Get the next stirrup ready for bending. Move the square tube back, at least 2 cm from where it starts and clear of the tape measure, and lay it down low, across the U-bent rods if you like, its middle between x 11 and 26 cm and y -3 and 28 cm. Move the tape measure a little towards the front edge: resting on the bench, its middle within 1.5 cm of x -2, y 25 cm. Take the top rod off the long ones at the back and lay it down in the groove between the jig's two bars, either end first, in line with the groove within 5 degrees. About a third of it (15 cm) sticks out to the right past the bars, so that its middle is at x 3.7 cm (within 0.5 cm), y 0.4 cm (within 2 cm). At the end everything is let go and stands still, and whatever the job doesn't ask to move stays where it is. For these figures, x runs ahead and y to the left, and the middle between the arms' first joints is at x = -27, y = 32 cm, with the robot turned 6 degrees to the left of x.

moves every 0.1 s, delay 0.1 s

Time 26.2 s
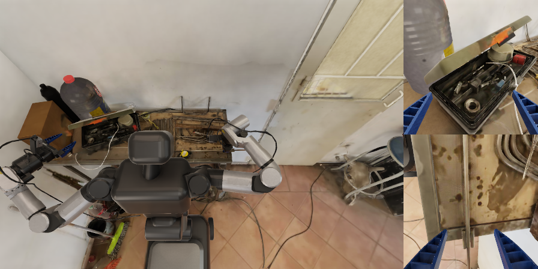C557 R529737385491597521501479598059e565676315 L313704379544524586589500454102e330710281

hold
hold
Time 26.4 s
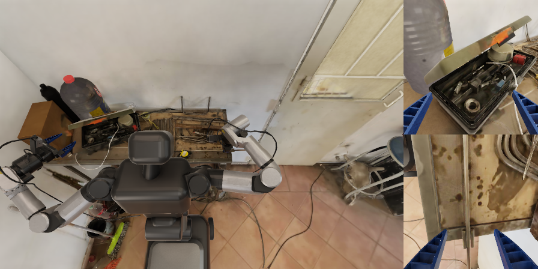C557 R529737385491597521501479598059e565676315 L313704379544524586589500454102e330710281

hold
hold
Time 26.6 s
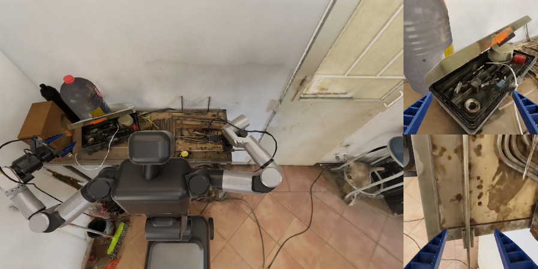C557 R529737385491597521501479598059e565676315 L313704379544524586589500454102e330710281

hold
hold
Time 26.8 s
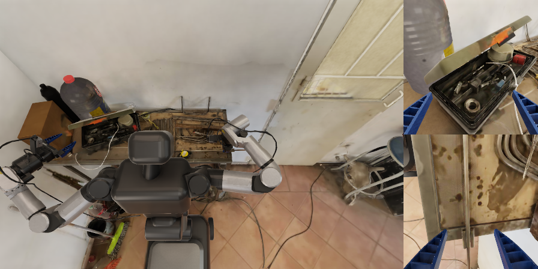C557 R529737385491597521501479598059e565676315 L313704379544524586589500454102e330710281

hold
hold
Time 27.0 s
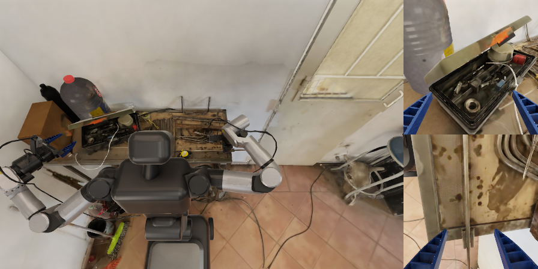C557 R529737385491597521501479598059e565676315 L313704379544524586589500454102e330710281

hold
hold
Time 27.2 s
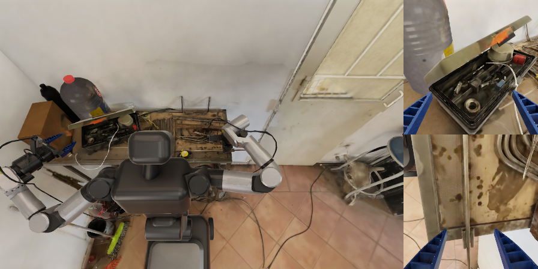C557 R529737385491597521501479598059e565676315 L313704379544524586589500454102e330710281

done
